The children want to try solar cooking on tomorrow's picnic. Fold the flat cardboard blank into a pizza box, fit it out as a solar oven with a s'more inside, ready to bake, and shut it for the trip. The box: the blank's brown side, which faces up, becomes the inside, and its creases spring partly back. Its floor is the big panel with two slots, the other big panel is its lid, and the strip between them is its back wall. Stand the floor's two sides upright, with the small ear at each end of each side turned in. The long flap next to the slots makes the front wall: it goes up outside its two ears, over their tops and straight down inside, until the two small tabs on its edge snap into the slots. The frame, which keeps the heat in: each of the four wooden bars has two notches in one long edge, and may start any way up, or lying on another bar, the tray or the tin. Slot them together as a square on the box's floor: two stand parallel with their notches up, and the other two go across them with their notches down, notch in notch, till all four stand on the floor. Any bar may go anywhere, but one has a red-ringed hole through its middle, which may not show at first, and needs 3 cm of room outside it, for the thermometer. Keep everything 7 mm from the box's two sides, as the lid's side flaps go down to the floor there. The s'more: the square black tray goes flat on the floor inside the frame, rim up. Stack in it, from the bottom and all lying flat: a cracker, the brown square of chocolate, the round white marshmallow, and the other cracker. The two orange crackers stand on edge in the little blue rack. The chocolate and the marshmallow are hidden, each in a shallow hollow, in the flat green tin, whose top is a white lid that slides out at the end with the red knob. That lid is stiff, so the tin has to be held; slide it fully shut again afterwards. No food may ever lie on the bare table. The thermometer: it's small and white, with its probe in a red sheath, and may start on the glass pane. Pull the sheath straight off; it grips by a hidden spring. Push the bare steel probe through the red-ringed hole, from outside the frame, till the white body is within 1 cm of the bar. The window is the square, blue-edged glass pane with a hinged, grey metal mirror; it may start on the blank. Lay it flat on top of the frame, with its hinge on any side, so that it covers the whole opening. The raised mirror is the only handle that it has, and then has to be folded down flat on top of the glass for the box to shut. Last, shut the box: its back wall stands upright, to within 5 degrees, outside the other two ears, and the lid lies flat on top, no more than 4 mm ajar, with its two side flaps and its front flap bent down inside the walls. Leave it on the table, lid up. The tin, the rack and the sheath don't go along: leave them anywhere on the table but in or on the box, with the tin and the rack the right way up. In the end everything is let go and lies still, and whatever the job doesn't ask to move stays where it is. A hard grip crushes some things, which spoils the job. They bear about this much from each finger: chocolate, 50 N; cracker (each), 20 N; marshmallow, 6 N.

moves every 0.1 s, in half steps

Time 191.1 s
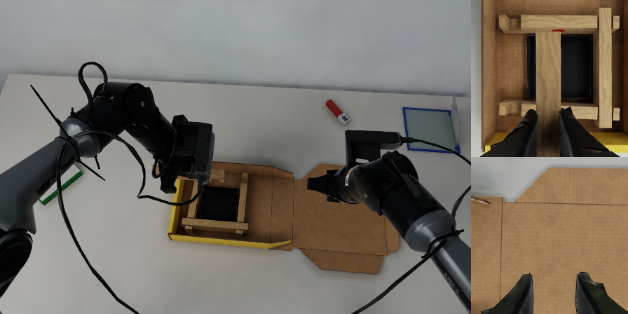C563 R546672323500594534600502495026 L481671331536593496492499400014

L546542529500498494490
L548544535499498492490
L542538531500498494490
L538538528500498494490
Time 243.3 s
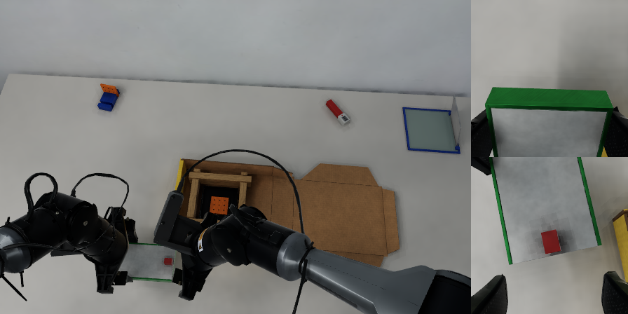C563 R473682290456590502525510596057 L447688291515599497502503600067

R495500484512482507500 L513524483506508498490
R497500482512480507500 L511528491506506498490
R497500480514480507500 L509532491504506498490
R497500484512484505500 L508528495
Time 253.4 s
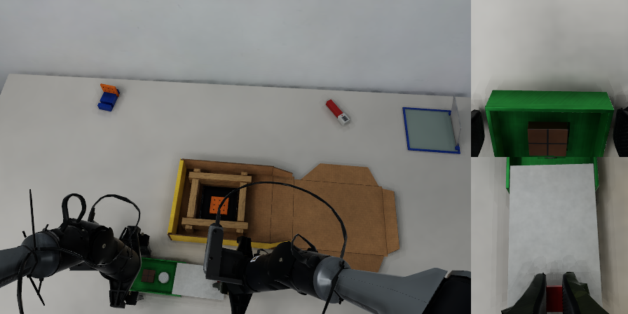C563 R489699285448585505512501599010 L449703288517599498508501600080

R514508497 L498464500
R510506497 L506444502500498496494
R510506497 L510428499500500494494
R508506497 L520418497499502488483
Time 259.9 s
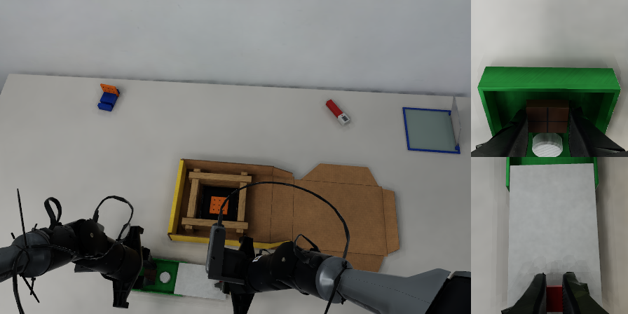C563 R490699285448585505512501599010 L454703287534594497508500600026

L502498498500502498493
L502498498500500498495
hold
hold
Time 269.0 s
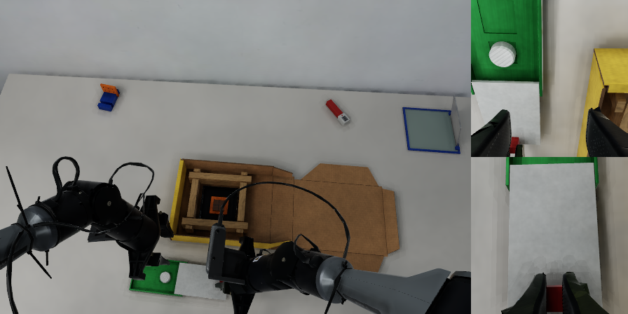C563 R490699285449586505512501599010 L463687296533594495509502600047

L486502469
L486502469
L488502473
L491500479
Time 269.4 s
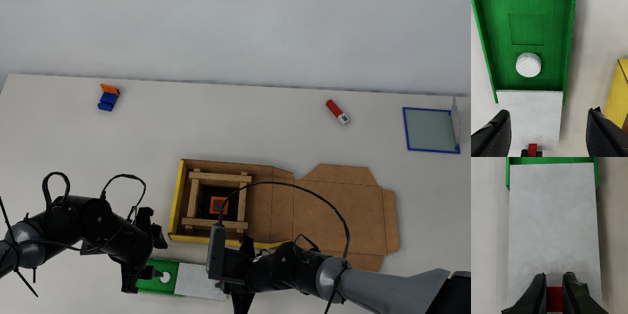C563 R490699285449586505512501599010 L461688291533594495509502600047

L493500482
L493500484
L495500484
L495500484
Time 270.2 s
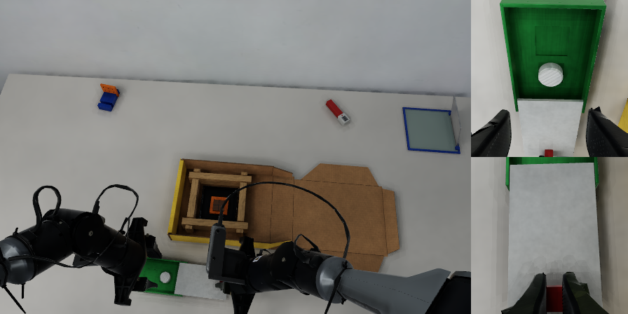C563 R490699285449586505512501599010 L459689286533594495509502600047

L502496500
L502496500
L502496500
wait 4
L508520499500500500495
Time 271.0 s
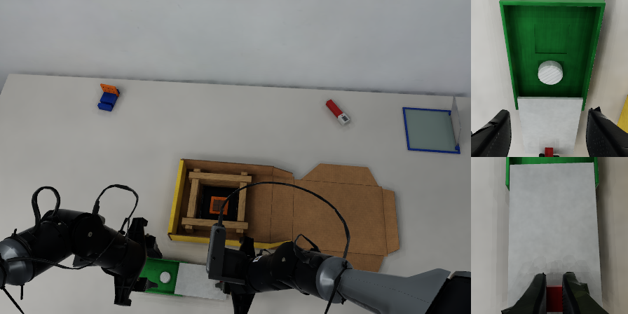C563 R490699285449586505512501599010 L459689286534594496509501600046

L514538499500500500495
L514542501500500500495
L510542501500500502492
L506538500500502502493
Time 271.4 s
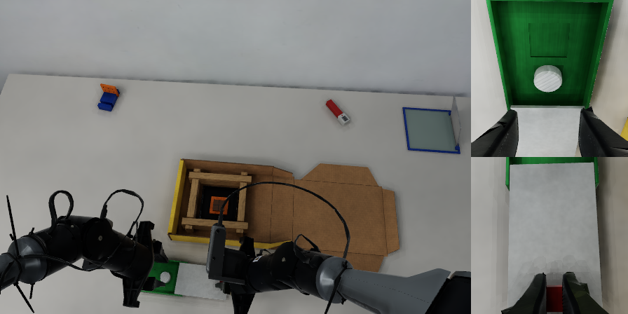C563 R490699285449586505512501599010 L461694287534594497509500600036

L504536500
L502532500
L500528498
L500526498
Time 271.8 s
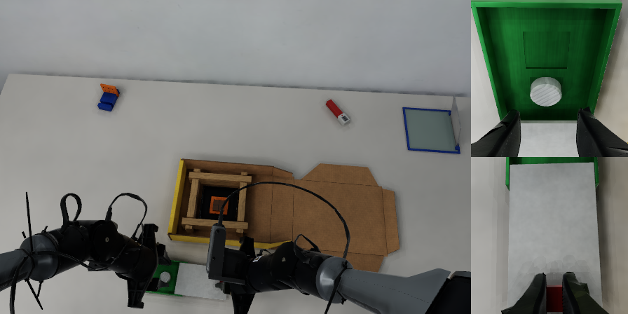C563 R490699285449586505512501599010 L462698287534594497509500600035

L498526498
L498526498
L498520498
L496514496
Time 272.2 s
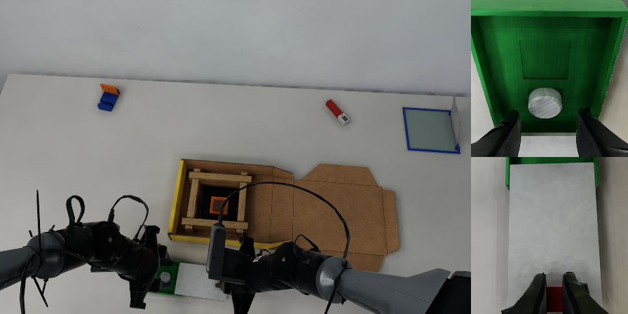C563 R490699285449586505512501599010 L462700287534594497509500600035

L496510496
L496510496
L496510496
L496508496
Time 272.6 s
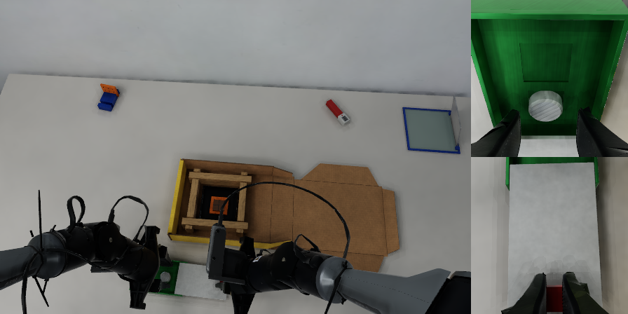C563 R490699285449586505512501599010 L462701287534594497509500600035

L498506496
L498504498
hold
hold
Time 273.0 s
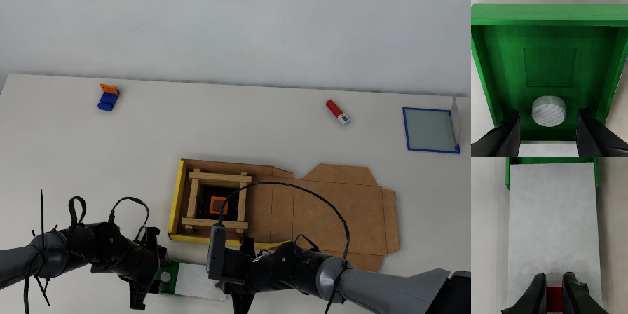C563 R490699285449586505512501599010 L462702286533594496510501600035

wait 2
L500502500
L500504500
L500506500
L500508502
L502508502
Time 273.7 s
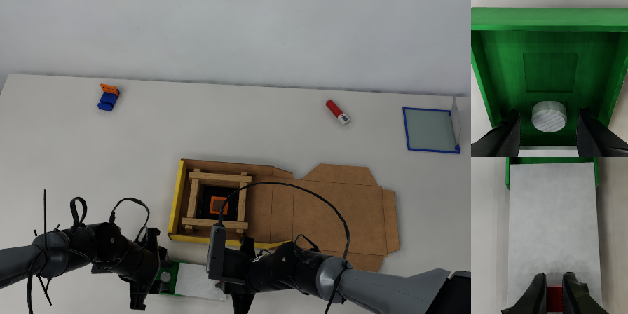C563 R490699285449586505512501599010 L462703286533594496510501600035

L502508502
L500508500
L500500500
L500500500
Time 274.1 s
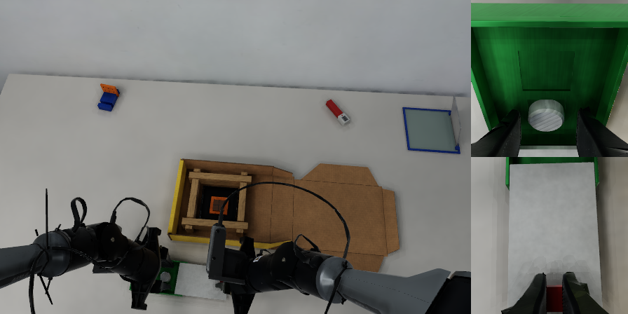C563 R490699285449586505512501599010 L463703287534594497510500600035

hold
hold
L500500500
L500498500
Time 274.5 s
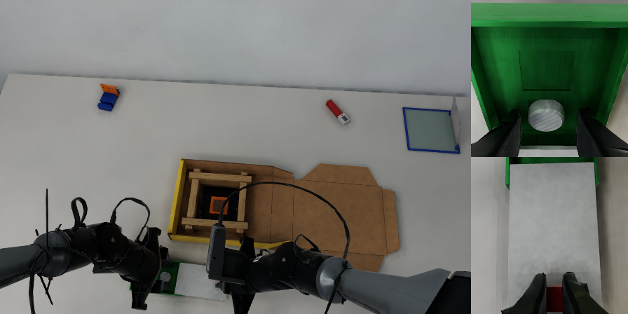C563 R490699285449586505512501599010 L463703287534594497509500600035

hold
hold
hold
hold
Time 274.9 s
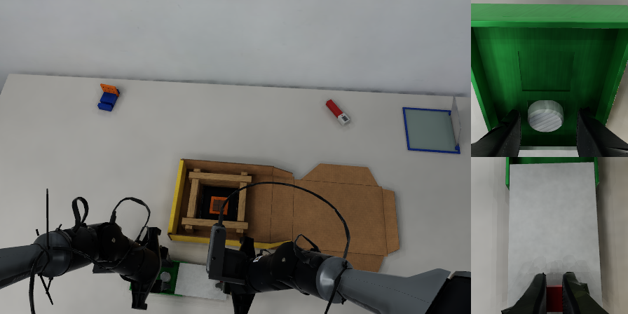C563 R490699285449586505512501599010 L462703287533594497509500600035

L500498502502500498495
L500498502502500498495
L500498500500500498495
L500498498500500498495
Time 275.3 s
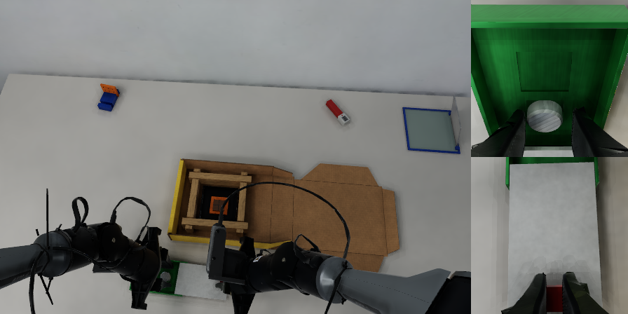C563 R490699285449586505512501599010 L462703287533594497510500600029

L500498500500500498495
L500500498500500500495
L500500498500500500495
L500500500500500500495
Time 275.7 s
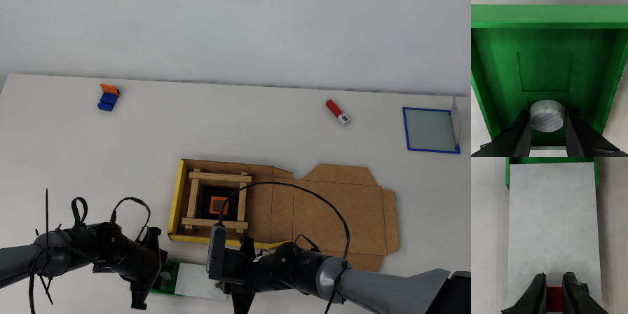C563 R490699285449586505512501599010 L462703287534594497510500599022

hold
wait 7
L500492498
L500486498
L498480498
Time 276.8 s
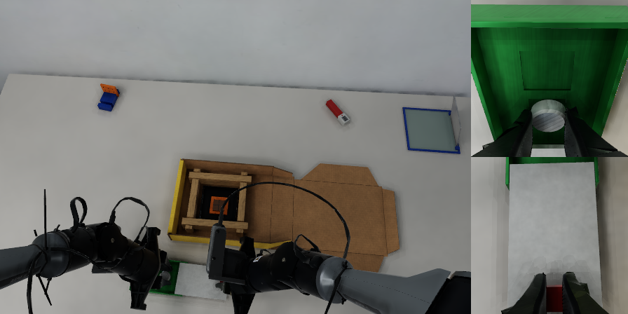C563 R490699285449586505512501599010 L462702287534594497509500600020

L498476500500498500500
L504450502
L510426505498500498500
L525402518500506496500
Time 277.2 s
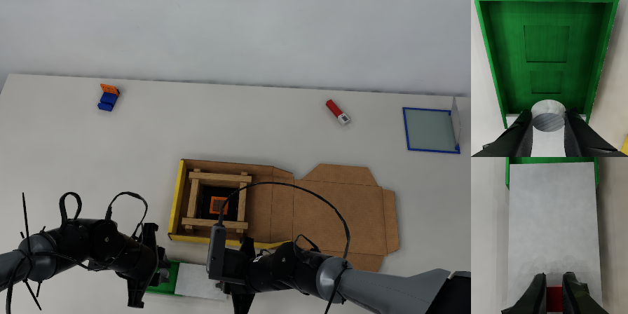C563 R490699285449586505512501599010 L463694287534594497510500600020

L536390526502510494500
L536380530504510496500
L528376528506510498500
L524376534508512499500
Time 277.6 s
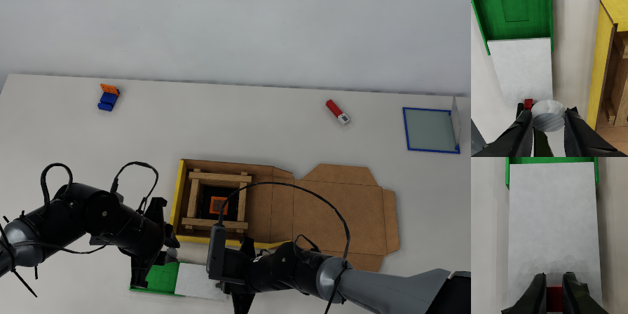C563 R490699285449586505512501599010 L469676293537593497515497599020

L525380540512514499500
L531406550514516499500
L534432558514518499500
L534454558512518499500
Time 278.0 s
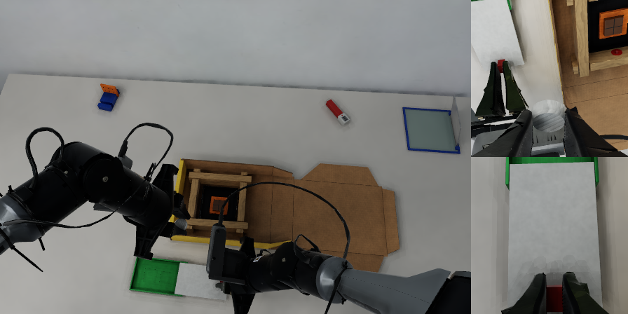C563 R490699285449586505512501599010 L475661301539592501523489597020

L538478562512520501500
L543496567512524501500
L543506567510524501500
L538526562504524502500
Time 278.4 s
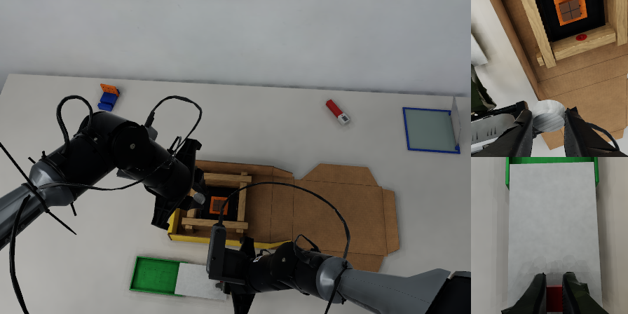C563 R490699285449586505512501599010 L482661313539592502535484592020

L536542556500524504500
L531550548496522504500
L525560538492520507500
L518566529490518507500
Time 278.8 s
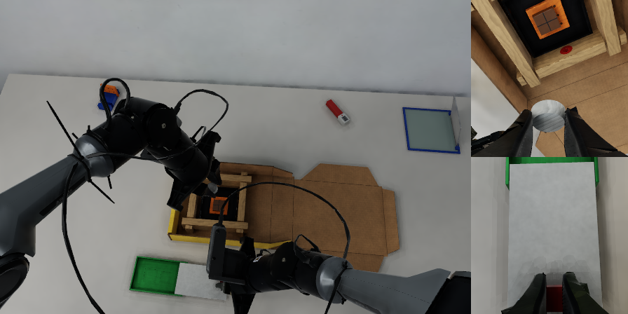C563 R490699284449586505512501599010 L486671321535593495545488588020

L513566521488516507500
L511544513492512505500
L509536509492510505500
L507530508492508503500
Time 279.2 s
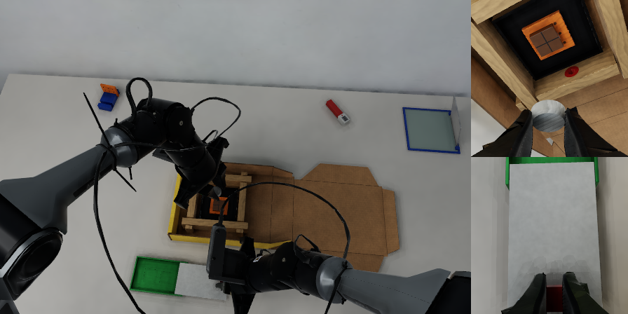C563 R490699284449586505512501599010 L488680323531594488551494586020

L504530506492508503500
L504526504494506502500
L504520504496506500500
L504516504496504500500
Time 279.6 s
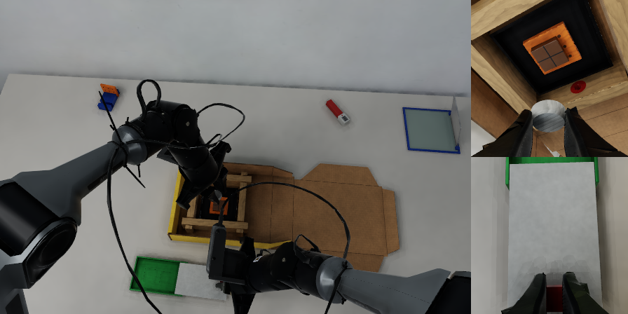C563 R490699284449586505512501599010 L487685323529594484554498584020

L504512506
L504512506498504500500
L504512506496504500500
L506510506
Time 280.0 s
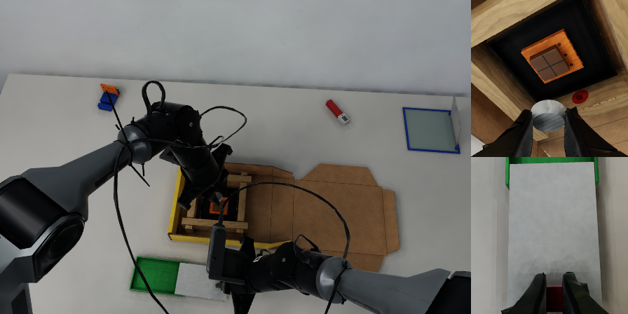C563 R490699284449586505512501599010 L488688323528594482555500584020

L504504504
L504498502
L504496502
L504494502
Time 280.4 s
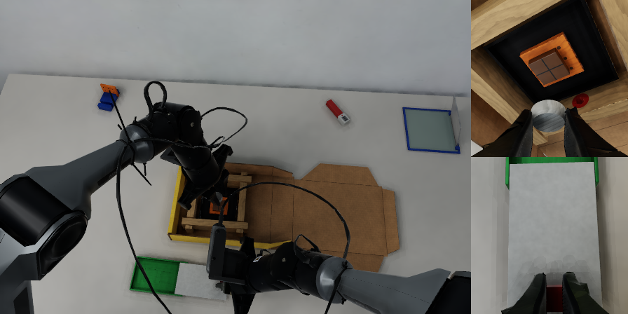C563 R490699285449586505512501599010 L488689324527594481555501583020

L504494502
L502496502
hold
hold
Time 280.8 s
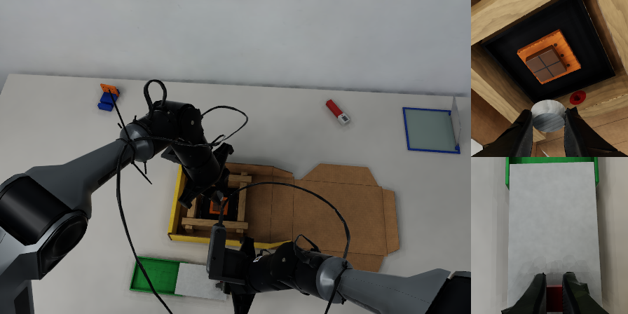C563 R490699284449586505512501599010 L488689324528594481556501583020

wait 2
L502516500
L502530500
L502538500
L500534500
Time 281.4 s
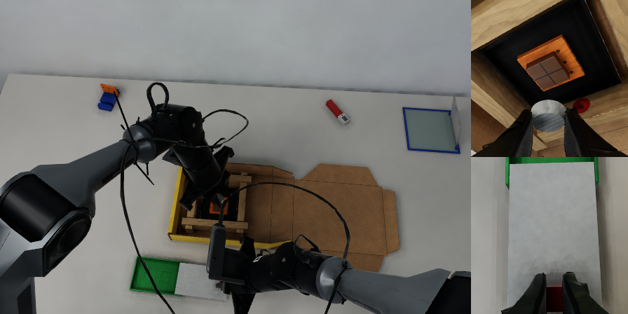C563 R490699284449586505512501599010 L488691324528594479556502583020

L500532500
L500528500
L500526500
L498526498
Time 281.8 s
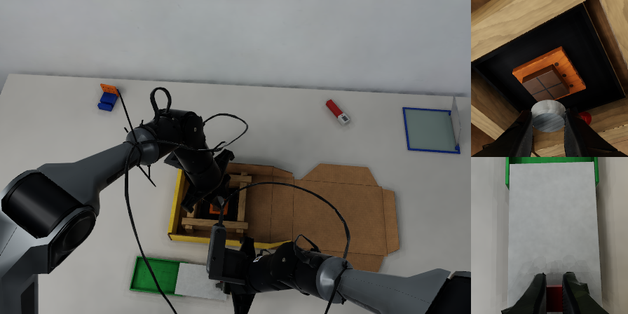C563 R490699284449586505512501599010 L488695324528594479556501583020

L498524498
L498524498
L498522498
L498518498
